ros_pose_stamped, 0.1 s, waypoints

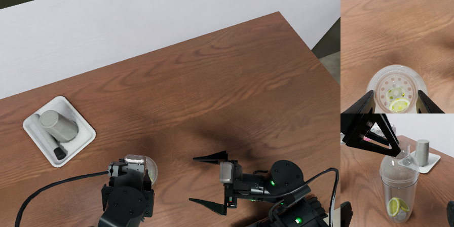R 195 -96 216, 49 86 -13, 87 -49 0, 90. L 258 31 227, 67 -35 -66, -46 -89 0, 40. Camera 155 -14 760, 38 -14 -91, -37 -93 0
right_pose: {position: {x: 0.1951, y: -0.0963, z: 0.2162}, orientation: {x: -0.650, y: -0.379, z: -0.569, w: 0.332}}
right_gripper: {position: 0.0903}
left_pose: {position: {x: 0.2584, y: 0.0314, z: 0.2274}, orientation: {x: 0.883, y: -0.217, z: 0.403, w: 0.099}}
left_gripper: {position: 0.0398}

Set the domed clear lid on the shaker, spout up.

right_pose: {position: {x: 0.1953, y: -0.0965, z: 0.2158}, orientation: {x: -0.649, y: -0.379, z: -0.571, w: 0.329}}
right_gripper: {position: 0.0907}
left_pose: {position: {x: 0.2592, y: 0.0309, z: 0.2231}, orientation: {x: 0.885, y: -0.219, z: 0.399, w: 0.096}}
left_gripper: {position: 0.0338}
